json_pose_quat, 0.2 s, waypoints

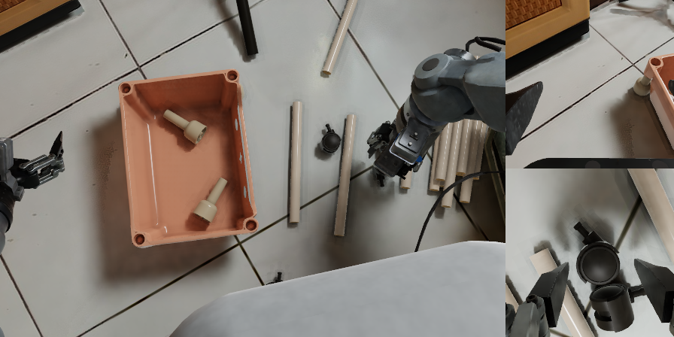R 293 -266 30, -15 15 -98, 71 71 0, 59. L 430 321 253, 79 -24 -57, -30 -95 -2, 101. Camera 108 32 1209, 19 -4 -98, -21 -98 0
{"right": {"position": [0.293, -0.266, 0.030], "rotation": [0.099, -0.380, -0.919, -0.041], "gripper": 0.059}, "left": {"position": [0.430, 0.321, 0.253], "rotation": [0.062, 0.875, -0.138, 0.460], "gripper": 0.101}}

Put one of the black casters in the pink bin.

{"right": {"position": [0.290, -0.267, 0.023], "rotation": [0.098, -0.380, -0.919, -0.037], "gripper": 0.049}}
